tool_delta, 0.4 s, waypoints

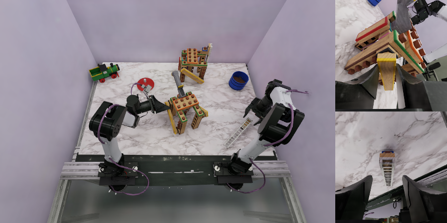R 497 842 426, 3 100 1, 70 -1 -71, 65. L 14 801 476, 93 0 36, 22 -80 -56, 31. Camera 939, 2 87 48, 100 -2 0

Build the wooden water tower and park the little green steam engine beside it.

R495501507501498501501 L500500500500500500469
